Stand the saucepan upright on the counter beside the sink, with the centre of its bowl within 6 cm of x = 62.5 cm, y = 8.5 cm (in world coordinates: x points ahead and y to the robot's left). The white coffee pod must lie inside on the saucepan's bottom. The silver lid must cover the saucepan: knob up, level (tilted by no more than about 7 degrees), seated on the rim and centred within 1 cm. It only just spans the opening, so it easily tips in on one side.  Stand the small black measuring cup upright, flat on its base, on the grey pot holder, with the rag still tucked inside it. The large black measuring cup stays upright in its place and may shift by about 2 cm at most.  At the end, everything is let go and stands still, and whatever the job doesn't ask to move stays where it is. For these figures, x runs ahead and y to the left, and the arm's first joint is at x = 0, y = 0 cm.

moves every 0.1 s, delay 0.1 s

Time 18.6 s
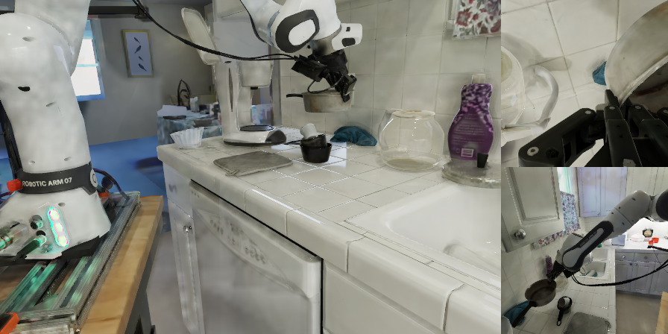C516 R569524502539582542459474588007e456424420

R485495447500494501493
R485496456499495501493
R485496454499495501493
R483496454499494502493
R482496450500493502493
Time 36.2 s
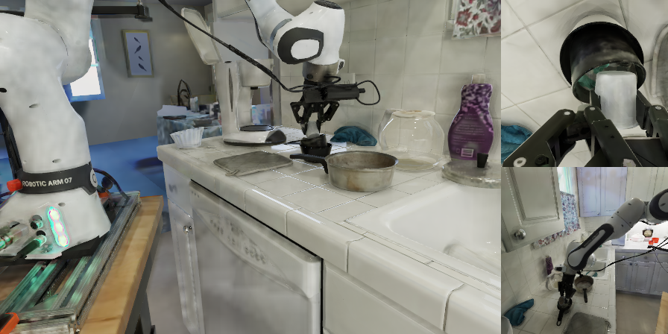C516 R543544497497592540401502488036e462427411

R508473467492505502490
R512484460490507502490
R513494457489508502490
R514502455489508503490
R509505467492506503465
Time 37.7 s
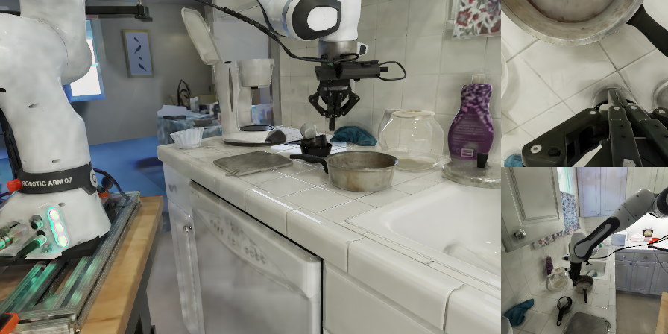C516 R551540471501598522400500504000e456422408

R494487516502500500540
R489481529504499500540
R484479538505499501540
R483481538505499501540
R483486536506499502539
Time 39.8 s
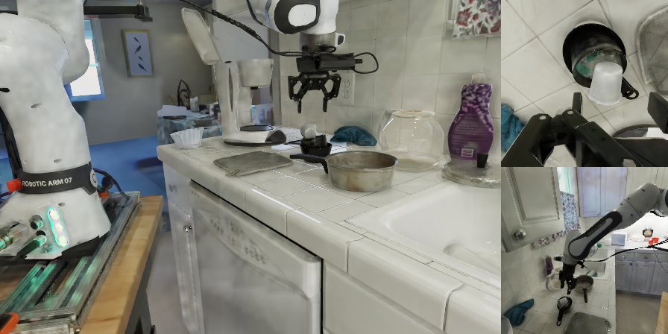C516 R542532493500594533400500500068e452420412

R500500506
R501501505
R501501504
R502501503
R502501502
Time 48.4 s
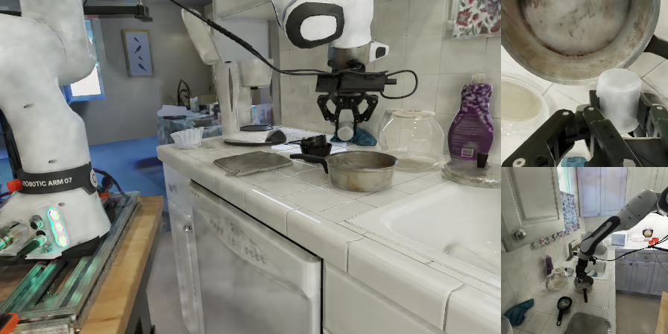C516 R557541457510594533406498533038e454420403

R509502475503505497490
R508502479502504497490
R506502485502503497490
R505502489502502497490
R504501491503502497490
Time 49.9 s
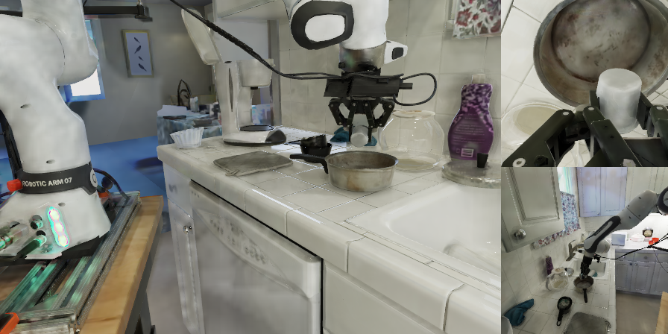C516 R562542443513593534409499540038e455421400

R501502499
hold
hold
hold
R500499502
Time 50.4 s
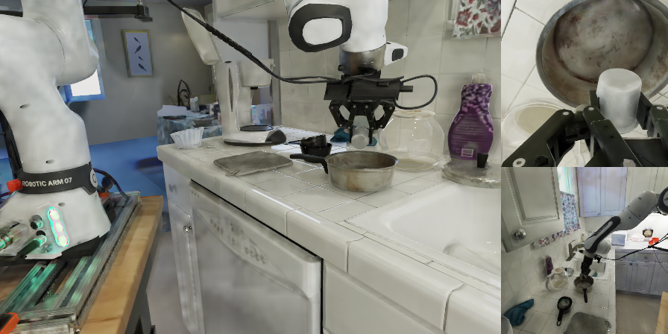C516 R562542443515593535409500541038e455420400

R501499502
hold
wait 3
R501512499
R501525498
R501535498
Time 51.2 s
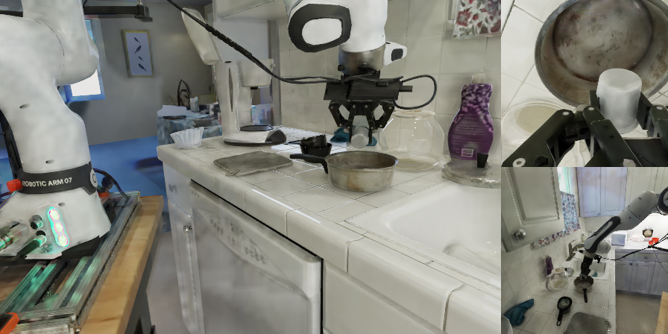C516 R562543443515592535409500541038e456421399

R501540498
R502537499
R503531500
R503522500
R504517500
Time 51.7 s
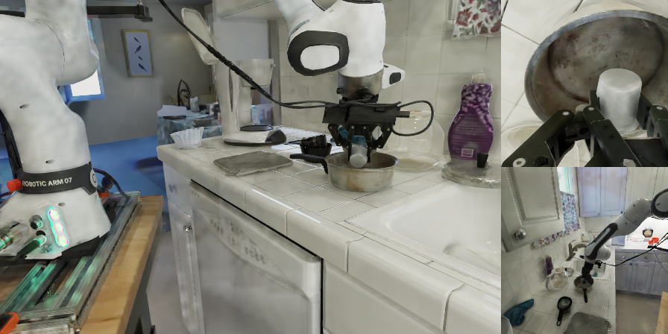C516 R561554442515593535409499541038e460425399

R504514501
R504513501
R504514501
R504514501
R504515502
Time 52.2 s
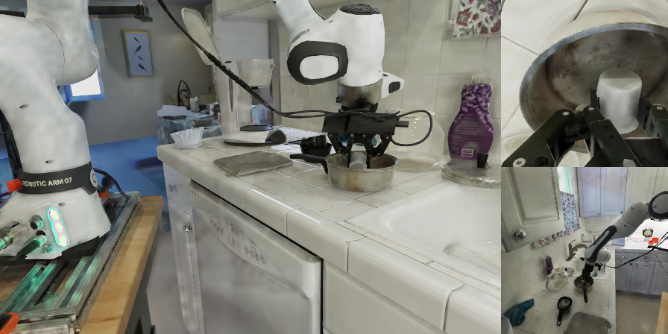C516 R561558442515593535409499541038e463427398

R504512502
R505509502
R505506502
R505504502
R505504502
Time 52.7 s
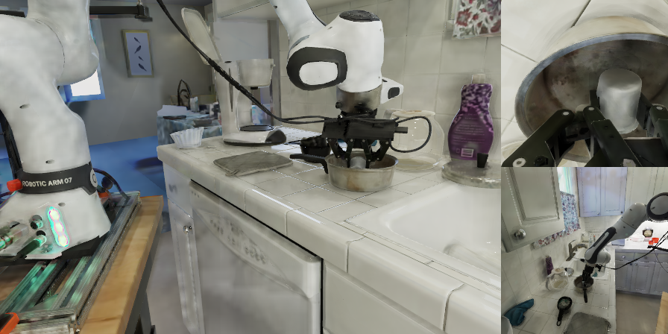C516 R561561442515593535409499541038e464428398

R505504502
R505504502
R504504502
R502503501
hold
hold
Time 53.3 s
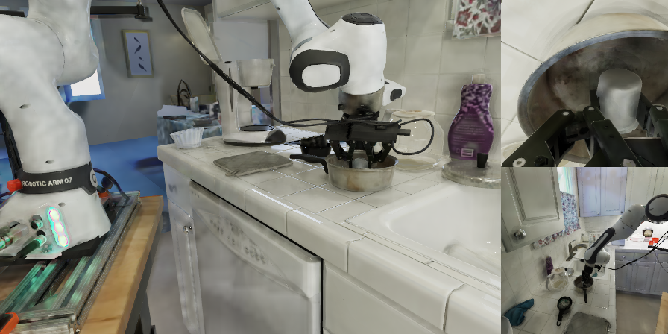C516 R562562443515592535409499541038e465429398

hold
hold
hold
hold
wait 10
R499499500500500500522
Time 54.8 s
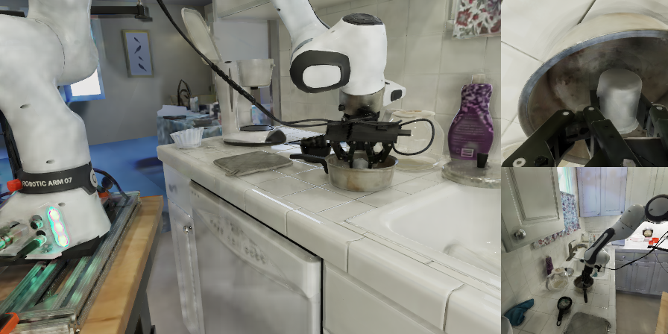C516 R562562443515592535409499540038e465429398

R499499500500500500522
R499499500500500500522
R498500500500500500516
R498500500500500500507
R498501500
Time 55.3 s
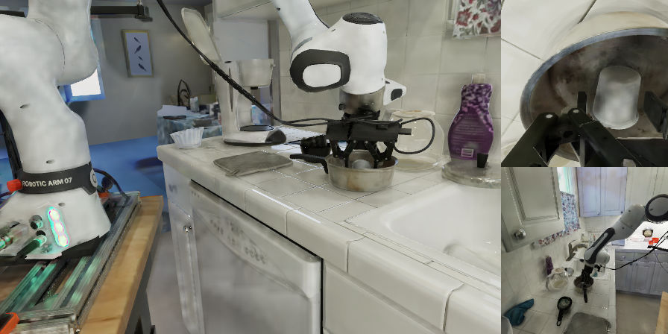C516 R562561442515592535409500540060e465429398

hold
hold
hold
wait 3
R500487500
R500475500
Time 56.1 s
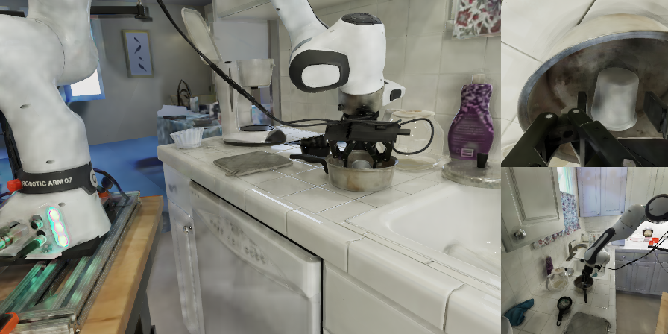C516 R562561442515592535409500540060e464428398

R503455500500501500500
R504439500500502501500
R516445498501507502490
R528457496501510502490
R538472494502513503492
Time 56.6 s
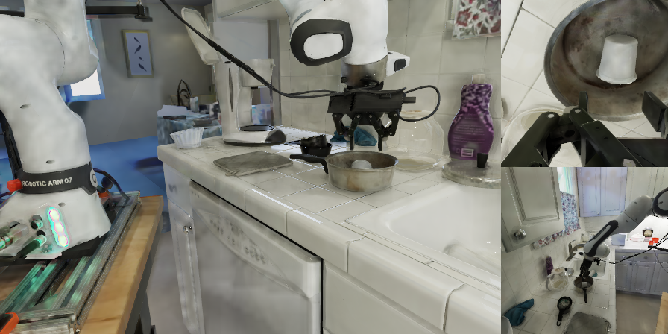C516 R567543442520592534410503544049e458423399

R531490495501509503500
R536499496501510503500
R542505497501511503500
R551506498501513503500
R544508499501510503500
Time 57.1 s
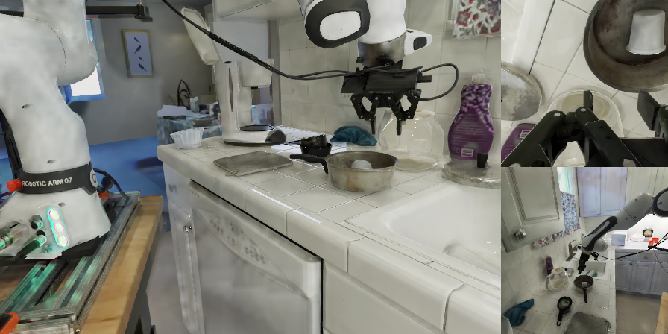C516 R578538439526591533418503557049e460424400

R546508499501510503500
R549508498501511503500
R555506497501513502500
R545507498501510502500
R546508498501511502500
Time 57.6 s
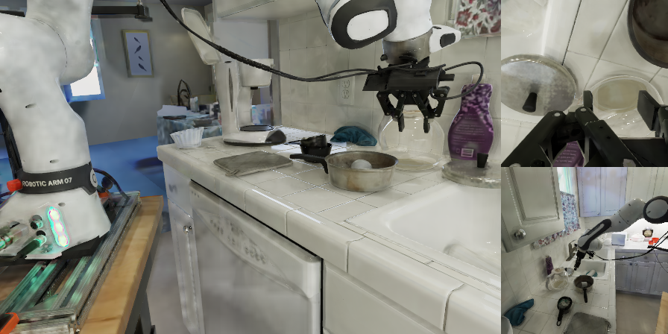C516 R592537438530590531425503566049e466430401

R549508497501512503500
R554507495501513503500
R545508496500510503500
R544510496500510502500
R542510497500510502500
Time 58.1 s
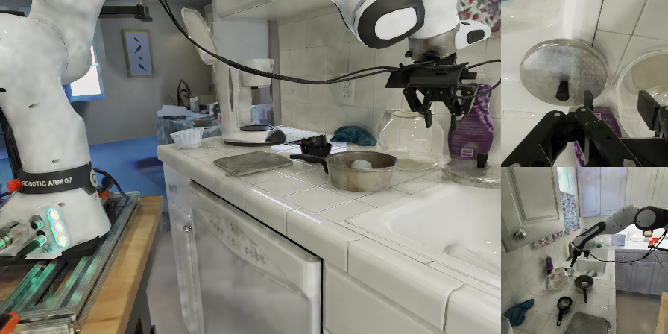C516 R606536436535589529435501576049e473438403

R540510497500510502500
R536510497499508502500
R532510497499507502500
R525510497499505503500
R521510497499505503500
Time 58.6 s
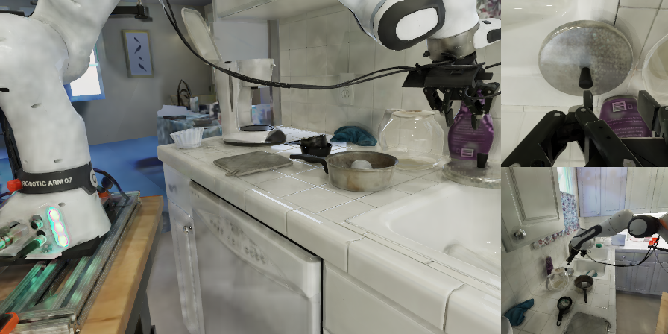C516 R616535435538589526443500582049e479446405

R519510497499504503500
R517510497498504502500
R517510497498504502500
R516510497498504502500
R515510497498504503500
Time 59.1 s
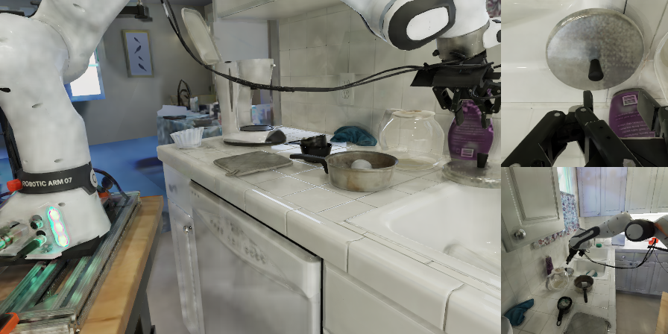C516 R622535435539588525446500584049e481451406

R512511497498503503500
R509511497498503503500
R507511497498502502500
R505511497498502502500
R504511497498501502500
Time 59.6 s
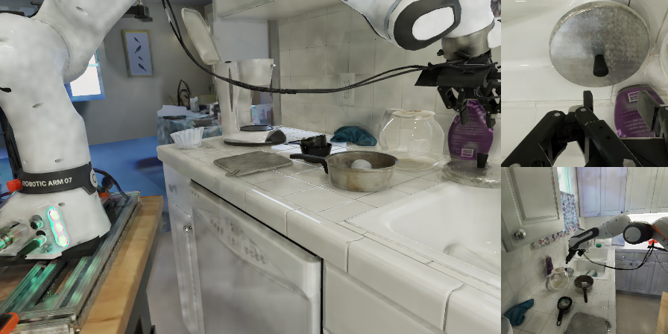C516 R624535435540588525448499585049e483453407

R504510497498501502500
R505508498
R505504499
R504500499
R502497500
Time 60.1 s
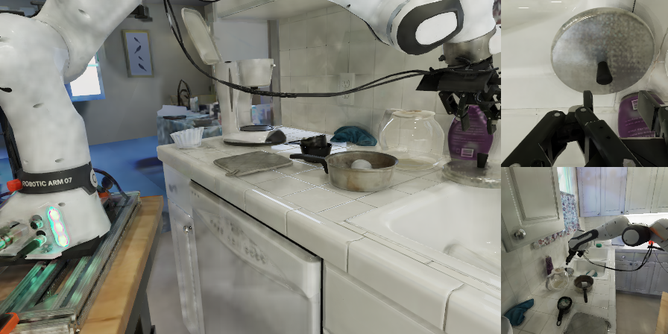C516 R624538434538590523449500586049e484456407

R501497499
R499498500
R499499500
hold
hold
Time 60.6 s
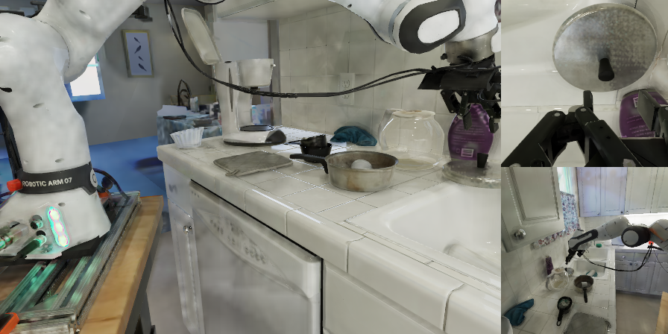C516 R625537434538589523449500586049e484457407

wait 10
R501509501
R504518503
R508529506
R512534507
R517533508
R518522506
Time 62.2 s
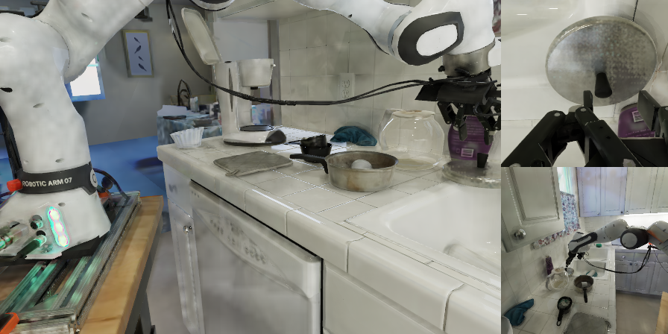C516 R624547435535591523448498585049e486461408

R519517505500501497500
R519513505500501497500
R518511504500501497500
R516511504
R514508502
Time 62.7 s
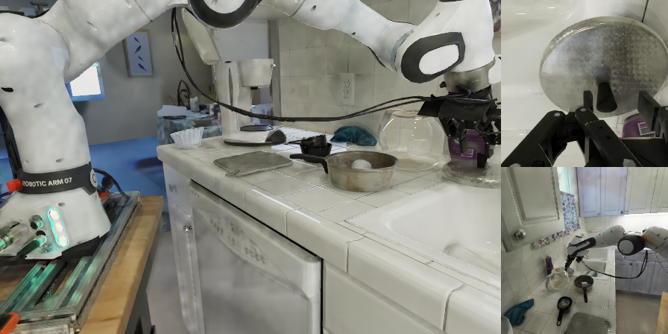C516 R627553437536590523448499585049e488469409

R513507502
R512507502
R512507502
R511508502
R510507501
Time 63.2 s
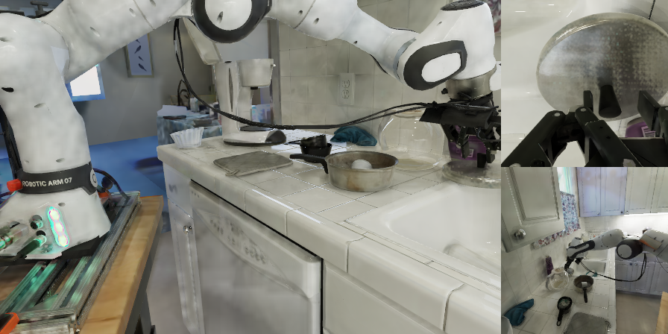C516 R629556438537590523448499585049e489474409

R509504500
R508502500
R507500499
R507499499
R506499499
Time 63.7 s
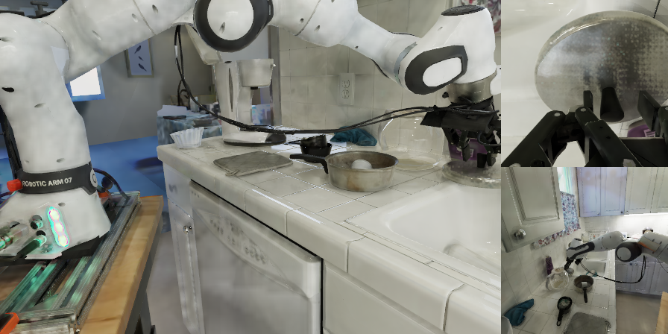C516 R630557438537590523448499586049e489478410

R506499499
R504500500
R503500500
hold
hold
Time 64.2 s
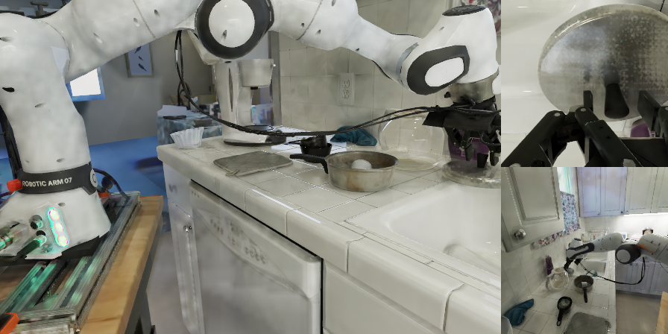C516 R631557438538590523449500586049e490480410

hold
hold
hold
R498500500500500500460
R498500500500500500460
